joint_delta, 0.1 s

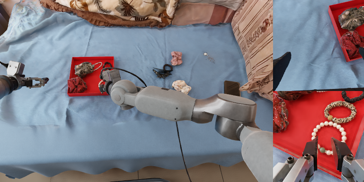R joints -18 78 -53 73 83 -19 39, 544 141 46, 54 33 -78, 41 -91 -10, 23. L joints -38 -11 109 -100 -93 8 -9, 512 412 177, 63 -12 -77, -18 -98 0, 100. Camera 104 29 820, 46 -6 -89, -5 -100 4

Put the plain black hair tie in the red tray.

R511458516548525472514501 L500500500500500500500501
